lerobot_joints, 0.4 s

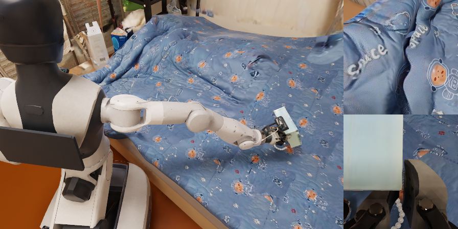R joints -28 -19 -83 -27 112 -6 -31, 176 -1000 167, 21 -97 -9, -98 -21 -6, 2. L joints 113 -81 -89 -123 80 -2 -26, 451 242 189, 95 -13 -27, -13 -99 0, 126. Camera -482 -467 1012, 66 7 -75, 11 -99 0
{"right_j1.pos": -27.8, "right_j2.pos": -19.0, "right_j3.pos": -82.6, "right_j4.pos": -26.7, "right_j5.pos": 112.4, "right_j6.pos": -6.0, "right_j7.pos": -30.8, "right_grip.pos": 1, "left_j1.pos": 113.3, "left_j2.pos": -80.8, "left_j3.pos": -89.0, "left_j4.pos": -123.1, "left_j5.pos": 79.7, "left_j6.pos": -2.4, "left_j7.pos": -26.4, "left_grip.pos": 100}

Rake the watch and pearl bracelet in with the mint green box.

{"right_j1.pos": -21.2, "right_j2.pos": -17.9, "right_j3.pos": -85.8, "right_j4.pos": -33.4, "right_j5.pos": 108.8, "right_j6.pos": -7.3, "right_j7.pos": -34.9, "right_grip.pos": 0, "left_j1.pos": 113.3, "left_j2.pos": -80.8, "left_j3.pos": -89.0, "left_j4.pos": -123.1, "left_j5.pos": 79.7, "left_j6.pos": -2.4, "left_j7.pos": -26.4, "left_grip.pos": 100}
